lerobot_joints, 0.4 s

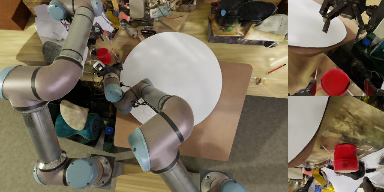R joints 133 -40 86 -197 -107 10, 591 334 123, 81 36 -45, -40 91 1, 88. L joints 94 -48 55 -78 -105 -37, 681 419 161, -29 -28 -92, -70 71 0, 88. Camera 82 0 982, 35 11 -93, 13 -99 -7
{"right_j1.pos": 133.4, "right_j2.pos": -40.0, "right_j3.pos": 86.1, "right_j4.pos": -197.2, "right_j5.pos": -107.0, "right_j6.pos": 10.5, "right_grip.pos": 100, "left_j1.pos": 94.2, "left_j2.pos": -47.9, "left_j3.pos": 54.6, "left_j4.pos": -77.8, "left_j5.pos": -105.0, "left_j6.pos": -37.0, "left_grip.pos": 100}

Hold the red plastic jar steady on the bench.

{"right_j1.pos": 134.1, "right_j2.pos": -34.8, "right_j3.pos": 79.8, "right_j4.pos": -197.5, "right_j5.pos": -107.2, "right_j6.pos": 9.7, "right_grip.pos": 100, "left_j1.pos": 94.3, "left_j2.pos": -45.9, "left_j3.pos": 54.0, "left_j4.pos": -78.9, "left_j5.pos": -105.1, "left_j6.pos": -37.2, "left_grip.pos": 100}
